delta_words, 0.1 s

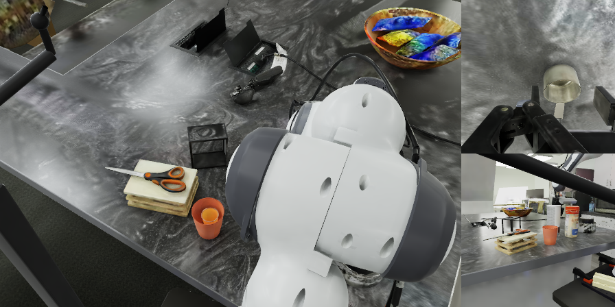R 291 804 660, 7 98 19, -93 0 37, 58. Camera 856, 0 74 67, 100 -1 0

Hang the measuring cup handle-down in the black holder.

R right 2 down 13 away 2 tipaway 0 open 1
